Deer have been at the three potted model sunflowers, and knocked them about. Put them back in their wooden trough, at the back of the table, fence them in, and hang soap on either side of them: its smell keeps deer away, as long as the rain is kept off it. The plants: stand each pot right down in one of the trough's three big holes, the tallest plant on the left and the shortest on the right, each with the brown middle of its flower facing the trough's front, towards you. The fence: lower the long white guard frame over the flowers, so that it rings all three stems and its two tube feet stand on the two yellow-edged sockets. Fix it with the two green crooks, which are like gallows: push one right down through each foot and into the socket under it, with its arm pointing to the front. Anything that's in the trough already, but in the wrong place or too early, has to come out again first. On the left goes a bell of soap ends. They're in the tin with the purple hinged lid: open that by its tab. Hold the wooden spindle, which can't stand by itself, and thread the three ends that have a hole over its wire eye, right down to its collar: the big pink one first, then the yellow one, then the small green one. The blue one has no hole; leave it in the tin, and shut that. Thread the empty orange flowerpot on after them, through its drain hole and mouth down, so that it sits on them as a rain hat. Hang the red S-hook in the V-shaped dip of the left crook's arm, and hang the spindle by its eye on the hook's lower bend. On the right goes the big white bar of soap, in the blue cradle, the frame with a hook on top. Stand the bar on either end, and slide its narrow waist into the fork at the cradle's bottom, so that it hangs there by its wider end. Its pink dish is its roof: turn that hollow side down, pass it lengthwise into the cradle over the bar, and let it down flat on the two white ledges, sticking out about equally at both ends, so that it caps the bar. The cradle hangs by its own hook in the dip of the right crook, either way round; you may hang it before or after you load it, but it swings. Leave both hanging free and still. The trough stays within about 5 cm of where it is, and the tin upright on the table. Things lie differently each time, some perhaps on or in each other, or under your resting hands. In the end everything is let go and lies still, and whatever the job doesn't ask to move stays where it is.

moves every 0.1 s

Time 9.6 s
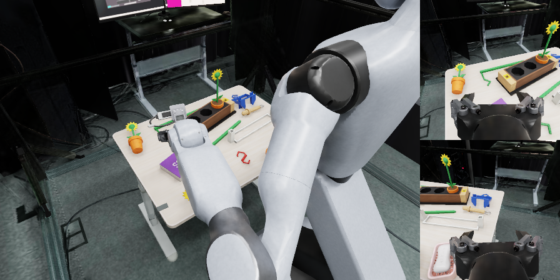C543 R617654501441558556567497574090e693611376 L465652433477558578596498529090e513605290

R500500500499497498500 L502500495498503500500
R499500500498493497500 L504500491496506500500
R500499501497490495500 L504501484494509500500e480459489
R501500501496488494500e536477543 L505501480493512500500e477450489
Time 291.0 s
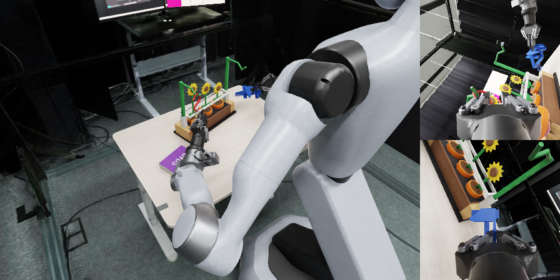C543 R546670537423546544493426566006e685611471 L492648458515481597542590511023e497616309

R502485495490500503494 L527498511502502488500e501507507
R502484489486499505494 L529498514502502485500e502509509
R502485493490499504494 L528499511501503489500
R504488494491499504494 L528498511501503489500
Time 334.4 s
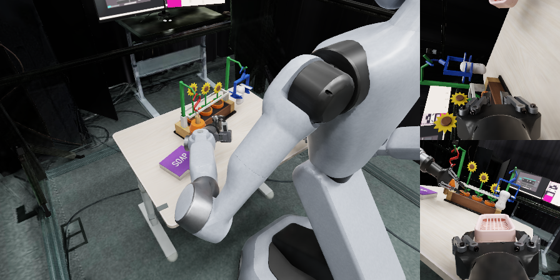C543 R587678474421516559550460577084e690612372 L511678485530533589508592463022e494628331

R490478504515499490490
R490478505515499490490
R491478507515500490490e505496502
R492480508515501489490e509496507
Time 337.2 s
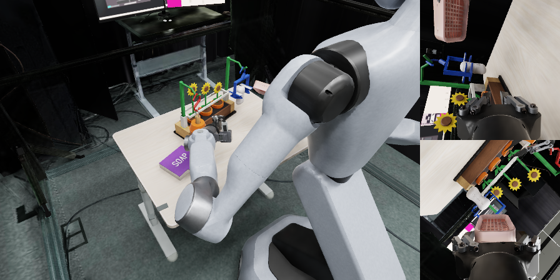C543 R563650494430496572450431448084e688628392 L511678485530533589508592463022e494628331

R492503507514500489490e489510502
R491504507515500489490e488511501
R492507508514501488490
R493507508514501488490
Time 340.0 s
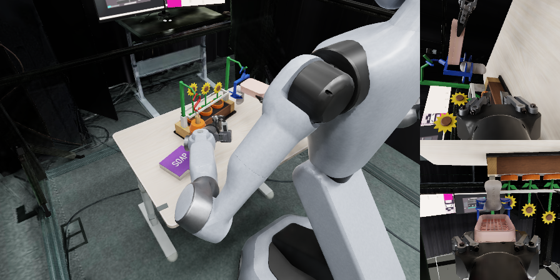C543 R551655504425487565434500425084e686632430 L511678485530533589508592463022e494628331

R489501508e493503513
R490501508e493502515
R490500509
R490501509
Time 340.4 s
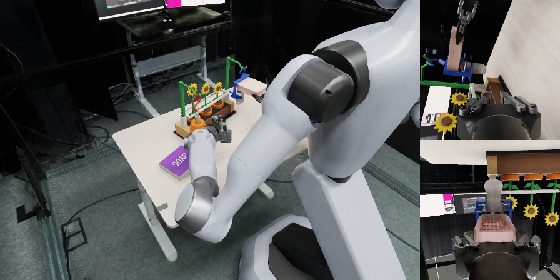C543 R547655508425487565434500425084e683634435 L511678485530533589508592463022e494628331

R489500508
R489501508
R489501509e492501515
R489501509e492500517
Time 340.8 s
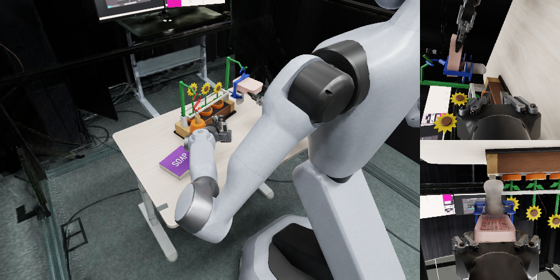C543 R543655512425487565434500425084e680635438 L511678485530533589508592463022e494628331

R489501508
R490503508
R493503504
R494502504
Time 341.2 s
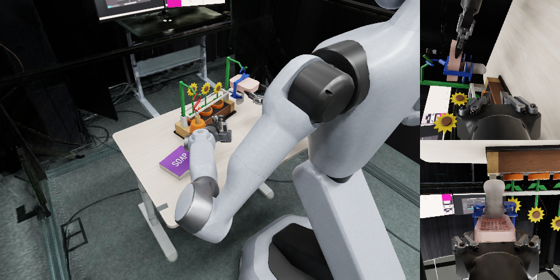C543 R539655515425487565434500425084e677636441 L511678485530533589508592463022e494628331

R493503504e495498512
R494502505e495498515
R496501502
R497503501
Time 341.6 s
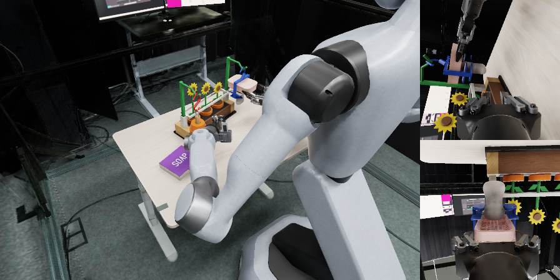C543 R538656516425487565434500425084e675636445 L511678485530533589508592463022e494628331

R497505501
R497505502
R497505501e497498508
R498503500e498498508
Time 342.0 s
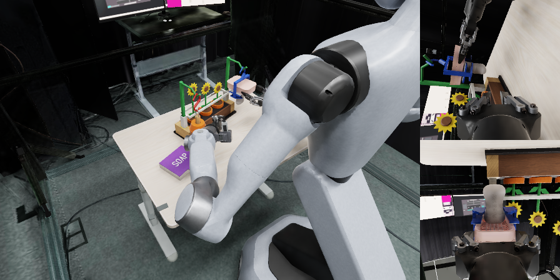C543 R537658517425487565434500425084e674636446 L511678485530533589508592463022e494628331

hold
hold
hold
hold
R500500500500500500514 L500500500500500500540
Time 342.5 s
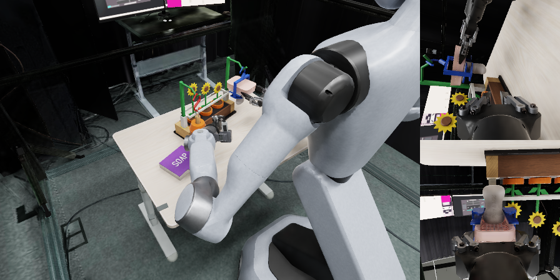C543 R537658517425487565434500424084e674636447 L511678485530533589508592463027e494628331

R500500500500500500506 L500500500500500500540
R500500500500500500505 L500500500500500500536
L500500500500500500517
L500500500500500500507
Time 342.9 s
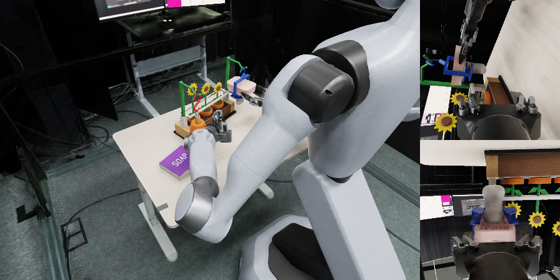C543 R537658517425487565434500424089e674636447 L511678485530533589508592463068e494628331

hold
hold
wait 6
R505500496 L500496493
R509500492 L500492485
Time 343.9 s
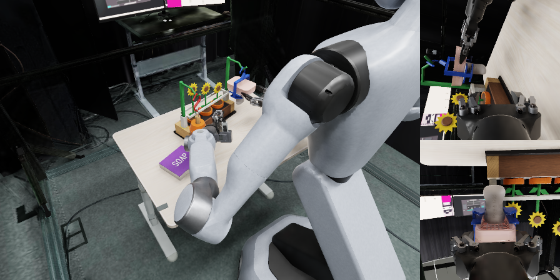C543 R537658517425487565434500425089e674636447 L511678484531533589508592463069e494628330

R511500489 L499486475
R511499489 L500483470
R507500492 L500488479
R508499491 L501488479
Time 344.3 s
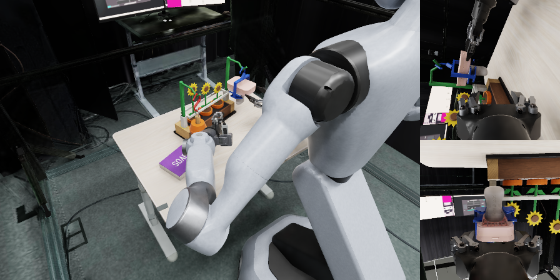C543 R541659513425487565434500425089e678634445 L511673474530534589508592462069e492620321

R512498488499500501500e511492501 L500484473
R511499489498499502500e511492501 L500486476
R511498486495498504500 L502488480
R514498485494499505500 L501489481
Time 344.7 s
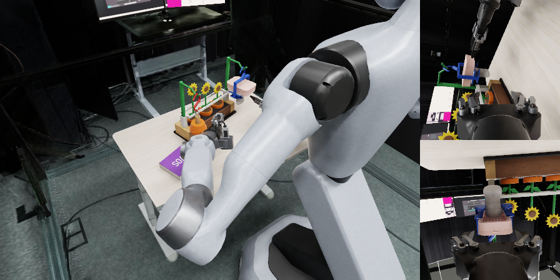C543 R547658508425487565435494424089e683631445 L511667464530533589508592463069e489610312

R514498486494499505500 L500491483
R511498489495499504500 L500492486
R506498492497499503500e507499488 L500495491
R505498492497499503500e505501485 L500496493
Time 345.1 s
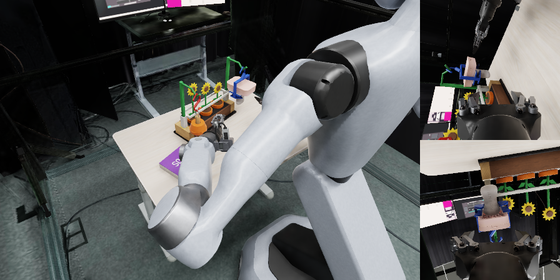C543 R551658505425487565437486424089e687629442 L511664459531533589508592463069e487603308

R507498494497500503500 L500496494
R506498495 L500496495
R505498495498500502500 L500496495
R504498495498499502500e504501485 L500496495
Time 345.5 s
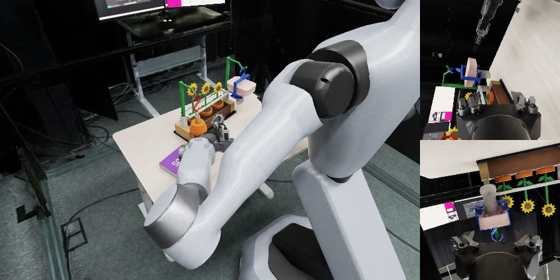C543 R553657503425487565437482424089e688629439 L511663457531533589508592463069e486600307

R504498495498499502500e504502482 L500497495
R506499497497501502500 L500497495
R503498497 L499498497
R500498498
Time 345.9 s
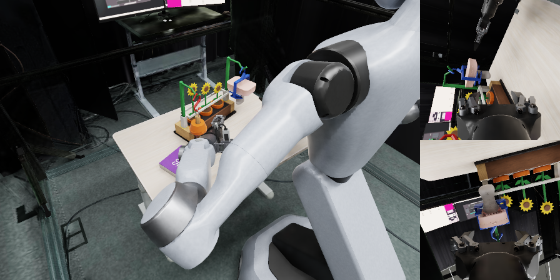C543 R554657501425487565438479425089e689629435 L511662455531534589508592463069e486598306

hold
hold
hold
hold
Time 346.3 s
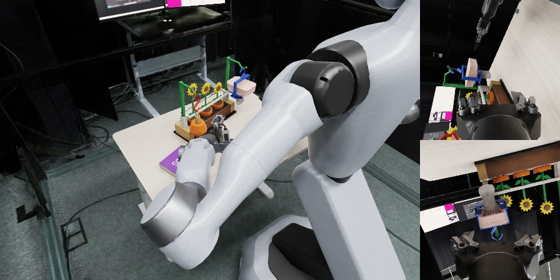C543 R554657501425487565438479425089e689629435 L511662455530533589508592463069e486598306

hold
hold
hold
hold
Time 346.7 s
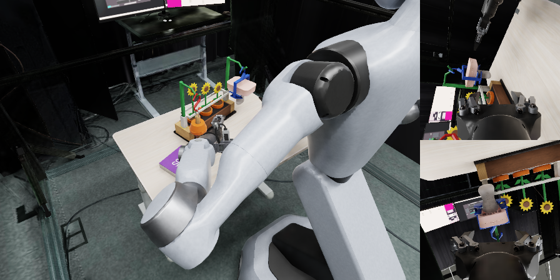C543 R554657501425487565438479425089e689629435 L511662455530533589508592463069e486598306

hold
hold
hold
hold
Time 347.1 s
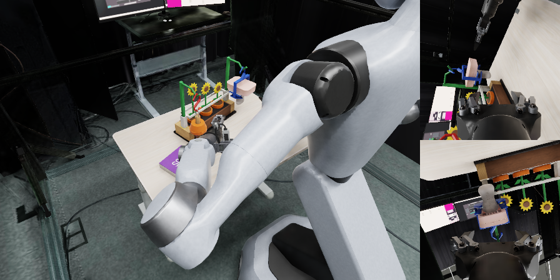C543 R554657501425487565438479425089e689629435 L511662455530533589508592463069e486598306

done
